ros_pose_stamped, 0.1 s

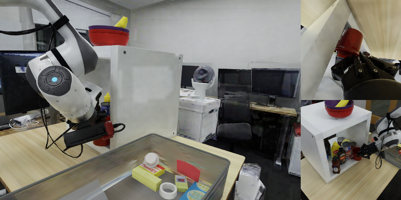R 550 -45 115, 65 49 -59, -73 63 -28, 12. Camera 131 -598 360, 81 56 -20, 58 -81 5
pose: {position: {x: 0.5503, y: -0.0449, z: 0.1147}, orientation: {x: -0.428, y: 0.781, z: 0.065, w: 0.450}}
gripper: {position: 0.0123}

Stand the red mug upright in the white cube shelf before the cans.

pose: {position: {x: 0.5503, y: -0.0449, z: 0.1147}, orientation: {x: -0.427, y: 0.782, z: 0.064, w: 0.450}}
gripper: {position: 0.0267}
